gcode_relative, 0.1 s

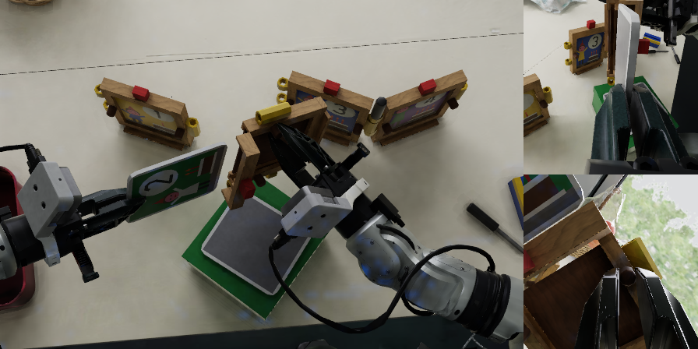R 332 -20 237, 77 63 9, 42 -62 66, 12. L 270 138 241, 38 -87 -30, -88 -44 16, 4. Camera 85 14 946, 28 -2 -96, -6 -100 0

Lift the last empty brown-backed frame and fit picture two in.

T1 G91 G1 X0.0 Y0.0 Z0.0 A0.0 B0.0 C0.0 S0.0
T2 G91 G1 X1.8 Y-2.1 Z-0.8 A0.0 B0.0 C0.0 S0.0
